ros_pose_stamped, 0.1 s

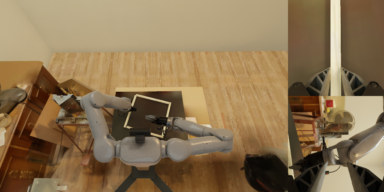R 261 -37 296, 26 97 1, 0 -1 100, 32. L 404 110 94, 23 -7 -97, -27 -96 1, 16. Camera -155 -25 1392, 48 1 -88, 0 -100 -1
right_pose: {position: {x: 0.2609, y: -0.0367, z: 0.2958}, orientation: {x: 0.093, y: 0.699, z: 0.704, w: 0.090}}
right_gripper: {position: 0.0321}
left_pose: {position: {x: 0.4045, y: 0.1101, z: 0.0936}, orientation: {x: 0.983, y: -0.134, z: 0.121, w: 0.019}}
left_gripper: {position: 0.0164}

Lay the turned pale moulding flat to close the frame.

right_pose: {position: {x: 0.2611, y: -0.0366, z: 0.2959}, orientation: {x: 0.093, y: 0.698, z: 0.704, w: 0.089}}
right_gripper: {position: 0.0330}
left_pose: {position: {x: 0.4069, y: 0.1100, z: 0.0893}, orientation: {x: 0.984, y: -0.133, z: 0.121, w: 0.020}}
left_gripper: {position: 0.0000}
